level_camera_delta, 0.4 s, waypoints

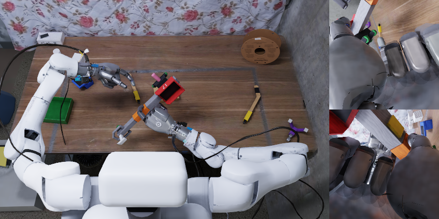R -79 1032 592, -34 36 87, 62 78 -8, 25, tips -52 -146 234, -51 -182 235, -23 -145 131, -4 -146 130, 13 -153 123. L -156 971 663, 67 27 -69, 35 72 61, 60, tips -67 139 220, -68 211 219, -29 158 121, -10 158 117, 5 162 110. Camera 1252, 0 87 50, 100 0 0

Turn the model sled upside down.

R504467503531483500475t500501500i500500500 L550488500474500476499t500500500i500500500
